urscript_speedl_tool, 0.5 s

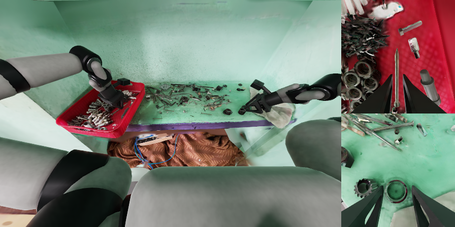R 401 376 411, -44 81 39, 66 0 75, 48. L -253 369 401, 9 98 18, 87 1 -50, 17. Base. Camera 391, 1 72 69, 100 -1 0

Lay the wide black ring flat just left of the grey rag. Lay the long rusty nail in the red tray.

speedl(in_tool([0.045, 0.003, -0.056, 0.01, 0.01, -0.08]), a=5) # right
rq_move(117) # right
speedl(in_tool([0.018, 0.008, -0.085, -0.01, 0.00, 0.02]), a=5) # left
rq_move(189) # left
set_base([0.000, 0.000, 0.000])
